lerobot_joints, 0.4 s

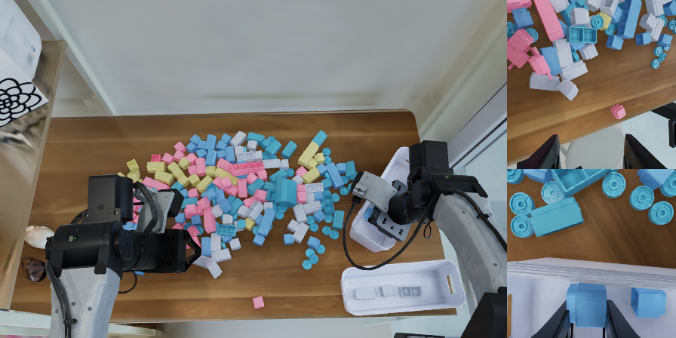R joints -9 87 54 -50 -15 -63, 280 -226 66, 16 25 -96, 83 -56 0, 22. L joints 0 69 62 -74 27 6, 213 155 174, 14 -45 -88, -16 -89 43, 42. Camera 58 39 865, 40 -2 -92, -7 -100 -1
{"right_j1.pos": -8.6, "right_j2.pos": 87.2, "right_j3.pos": 54.3, "right_j4.pos": -49.6, "right_j5.pos": -15.4, "right_j6.pos": -63.5, "right_grip.pos": 22, "left_j1.pos": 0.1, "left_j2.pos": 69.3, "left_j3.pos": 62.3, "left_j4.pos": -74.0, "left_j5.pos": 26.7, "left_j6.pos": 5.7, "left_grip.pos": 43}

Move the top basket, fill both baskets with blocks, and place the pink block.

{"right_j1.pos": -8.7, "right_j2.pos": 87.7, "right_j3.pos": 53.1, "right_j4.pos": -49.0, "right_j5.pos": -14.5, "right_j6.pos": -62.5, "right_grip.pos": 33, "left_j1.pos": 0.5, "left_j2.pos": 69.6, "left_j3.pos": 63.0, "left_j4.pos": -74.7, "left_j5.pos": 26.1, "left_j6.pos": 6.0, "left_grip.pos": 44}
